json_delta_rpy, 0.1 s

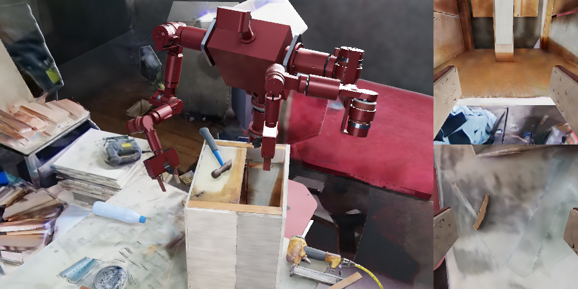R 336 -202 129, 16 47 -87, 96 -29 1, 73. L 428 261 475, 1 -1 -100, -94 -33 -1, 64. Camera 1680 739 1450, -73 -39 -56, -47 88 0

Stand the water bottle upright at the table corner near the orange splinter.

{"right": {"position": {"x": 11.4, "y": -13.5, "z": -7.9}, "rotation": {"roll": -3.6, "pitch": -0.6, "yaw": 1.0}, "grip": 1.00}, "left": {"grip": 0.85}}
